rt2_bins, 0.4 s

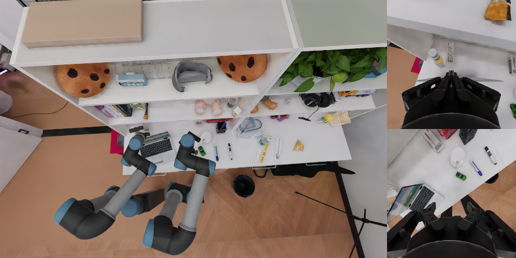R 332 -224 330, 0 2 -100, -68 -73 -1, 85. L 501 100 269, 44 7 -90, 16 -99 0, 1. Camera 123 -230 1553, 27 -4 -96, -14 -99 0

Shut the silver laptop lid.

0 128 128 128 128 128 128 0 133 129 100 128 128 129 255
